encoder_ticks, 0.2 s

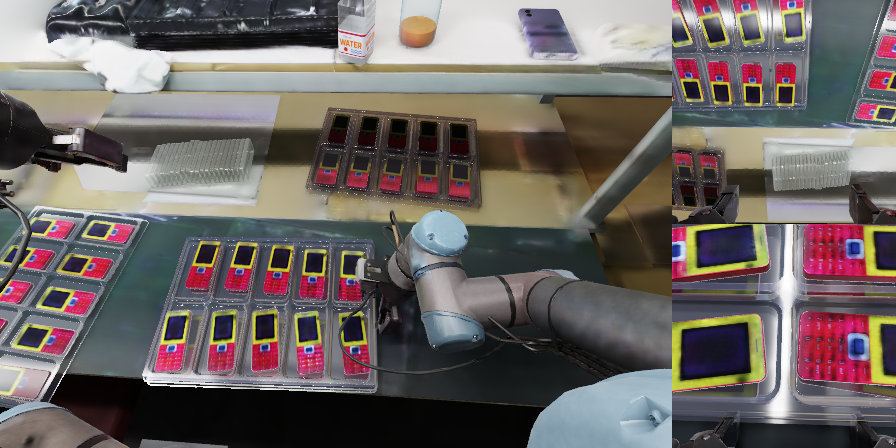R joints 99 -80 137 -149 -75 99, 358 -43 7, -1 26 -97, 100 3 0, 88. L joints 71 -126 113 -103 -81 -16, 379 363 415, 48 1 -88, 0 100 0, 88. Camera 65 -3 754, 56 7 -83, 7 -100 -4
3178,1139,3607,350,1196,3169,88,2858,615,3329,871,1129,1865,88

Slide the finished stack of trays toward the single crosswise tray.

3233,1162,3580,338,1194,3235,88,2858,615,3329,871,1129,1865,88
